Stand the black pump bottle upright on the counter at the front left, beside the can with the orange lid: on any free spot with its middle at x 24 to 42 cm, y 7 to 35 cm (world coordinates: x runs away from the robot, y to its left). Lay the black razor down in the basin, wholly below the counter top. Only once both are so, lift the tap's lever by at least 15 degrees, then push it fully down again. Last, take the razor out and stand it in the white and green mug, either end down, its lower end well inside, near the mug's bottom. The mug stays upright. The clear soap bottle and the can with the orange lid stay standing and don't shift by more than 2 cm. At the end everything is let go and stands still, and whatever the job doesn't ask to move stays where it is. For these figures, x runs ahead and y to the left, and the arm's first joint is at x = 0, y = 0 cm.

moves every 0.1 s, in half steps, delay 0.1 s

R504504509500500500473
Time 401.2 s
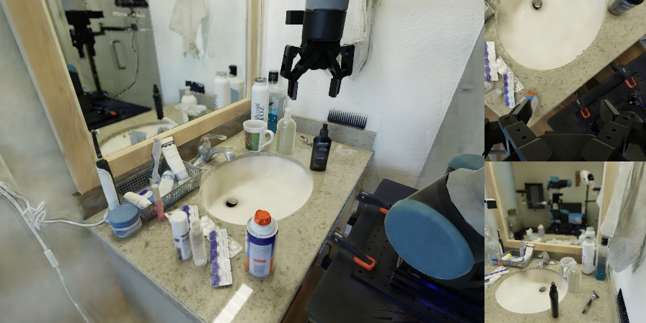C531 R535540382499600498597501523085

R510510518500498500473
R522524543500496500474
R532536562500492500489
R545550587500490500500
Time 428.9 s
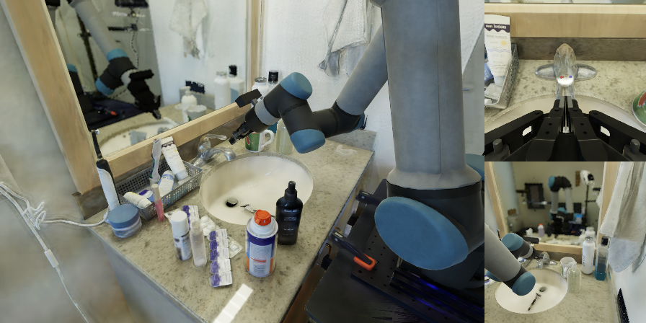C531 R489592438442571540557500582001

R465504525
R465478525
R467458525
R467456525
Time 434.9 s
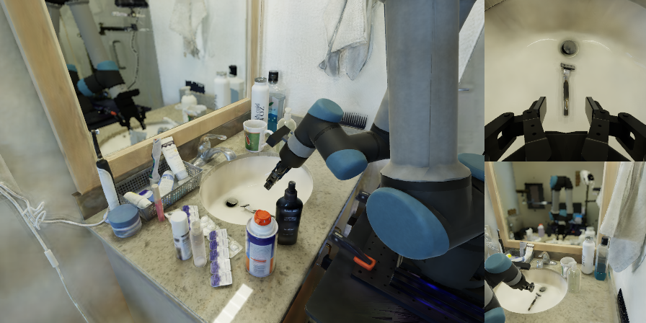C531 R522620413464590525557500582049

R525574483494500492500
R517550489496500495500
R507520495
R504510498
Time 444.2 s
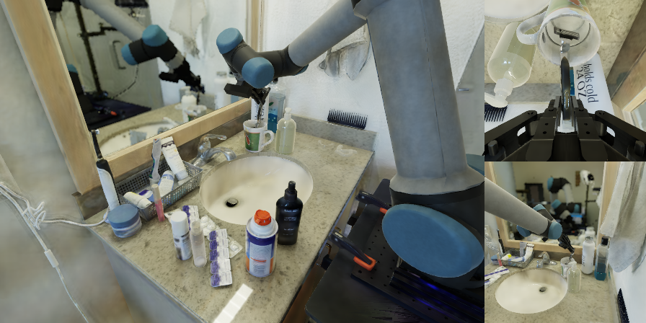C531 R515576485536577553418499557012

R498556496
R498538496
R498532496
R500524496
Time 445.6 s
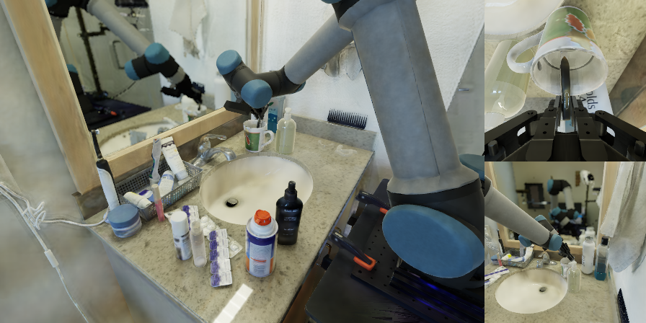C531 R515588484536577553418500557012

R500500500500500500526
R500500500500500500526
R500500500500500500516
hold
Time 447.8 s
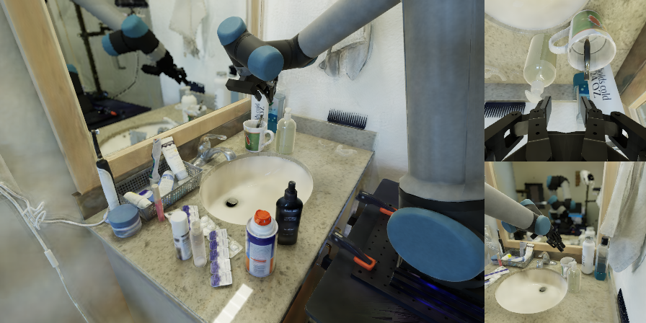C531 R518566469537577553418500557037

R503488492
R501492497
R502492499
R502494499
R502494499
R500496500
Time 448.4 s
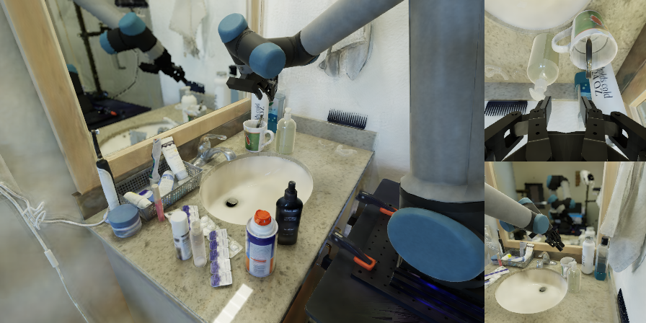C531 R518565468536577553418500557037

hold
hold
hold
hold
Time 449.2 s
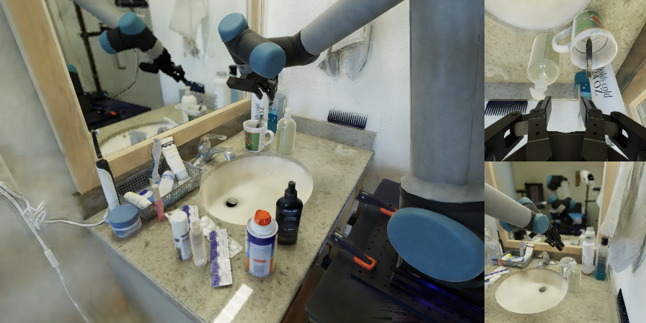C531 R518565468536577553418500557037

hold
hold
hold
hold
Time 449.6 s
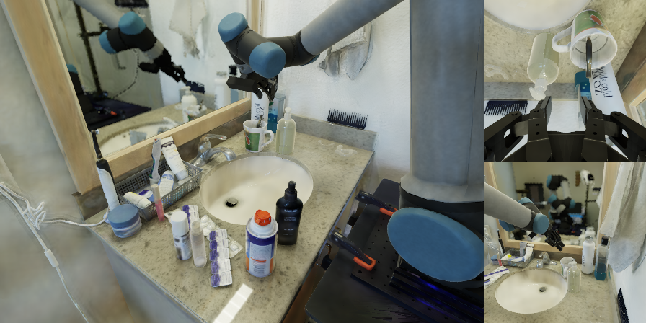C531 R518564468536577553418500557037

done
